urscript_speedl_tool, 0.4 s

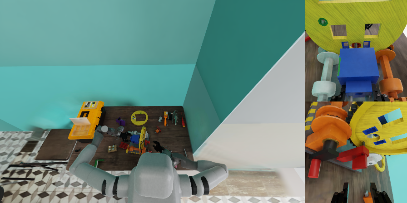R 0 1110 390, -62 43 65, 5 -81 58, 40. L -224 1079 434, 85 51 -13, -14 -1 -99, 44. Camera 1192, -1 77 64, 100 1 0

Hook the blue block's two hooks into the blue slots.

speedl(in_tool([0.000, 0.000, 0.000, 0.00, 0.00, 0.00]), a=5) # right
rq_move(113) # right
speedl(in_tool([0.006, -0.002, -0.001, 0.01, 0.01, 0.01]), a=5) # left
rq_move(255) # left
